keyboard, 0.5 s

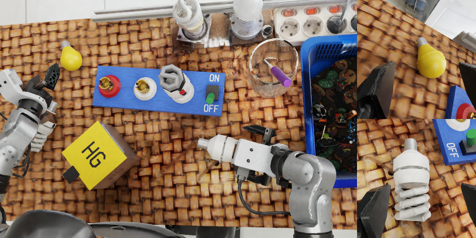R -12 769 57, -66 68 31, 29 -14 95, 73. L -456 767 238, -1 51 86, 88 -40 26, 67. Camera 853, -18 97 15, 98 18 0

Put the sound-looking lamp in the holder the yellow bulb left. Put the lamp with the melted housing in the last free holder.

R> d4 f4 s8 q2 l2 x1 L> a9 f2 s27 i3 e11 j1
